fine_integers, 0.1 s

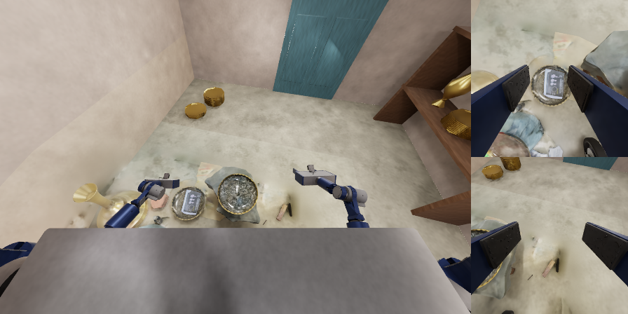R 565 -384 550, 73 1 -69, 3 -100 2, 86. L 565 389 412, 52 -1 -86, -3 -100 0, 51. Base. Camera 120 -1 1286, 59 -1 -81, 0 -100 1
56527,-38435,55002,28793,527,12377,8600,56489,38864,41187,30247,-404,8403,5141,0,0,0

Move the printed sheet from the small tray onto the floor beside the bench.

56540,-38420,54997,28794,531,12362,8600,56436,39097,40010,30359,-402,8019,5051,-11,2,-2
